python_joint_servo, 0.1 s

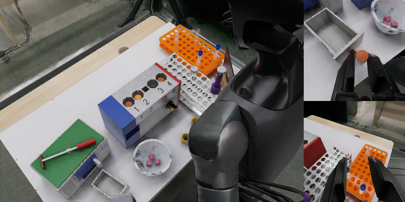R joints 17 -57 -29 -20 53 19 40, 259 -250 243, 79 49 -38, 52 -86 -2, 29. L joints 28 33 27 26 -21 -27 -69, 84 286 56, 65 -49 -59, -55 -83 8, 16. Camera -75 345 773, 41 -36 -84, -66 -75 0
right.servo_j([0.298, -0.996, -0.513, -0.342, 0.918, 0.332, 0.692])
right.gripper.move(0.029)
left.servo_j([0.481, 0.570, 0.473, 0.455, -0.364, -0.464, -1.198])
left.gripper.move(0.016)

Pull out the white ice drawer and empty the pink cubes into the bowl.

right.gripper.move(0.030)
left.servo_j([0.431, 0.574, 0.468, 0.534, -0.294, -0.561, -1.168])
left.gripper.move(0.000)
